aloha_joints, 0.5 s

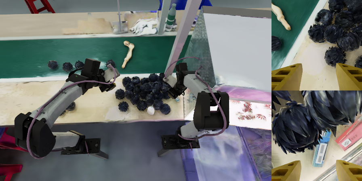R joints -1 87 53 -46 1 -42, 285 -288 72, 18 -2 -98, 64 -76 13, 43. L joints -23 77 59 -33 14 36, 315 98 189, 47 -47 -75, -84 -49 -22, 44. Camera -129 -18 865, 49 -2 -87, -5 -100 0
[-0.410, 1.347, 1.037, -0.570, 0.250, 0.629, 0.47, -0.018, 1.526, 0.931, -0.801, 0.015, -0.725, 0.46]

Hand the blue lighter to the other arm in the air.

[-0.426, 1.282, 1.026, -0.627, 0.323, 0.708, 0.46, -0.018, 1.526, 0.928, -0.806, 0.015, -0.725, 0.45]
